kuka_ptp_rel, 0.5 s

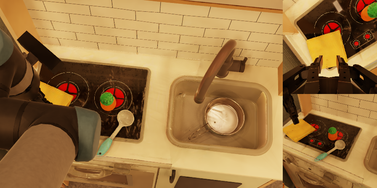R joints -182 -97 143 -142 -90 33, 352 123 144, 11 0 -99, -57 -82 -6, 30. Camera 75 -137 909, 38 4 -92, 12 -99 0

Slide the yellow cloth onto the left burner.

PTP_REL {A1 0.07, A2 11.56, A3 -2.99, A4 -3.03, A5 -0.03, A6 0.04}
GRIP(30.2)
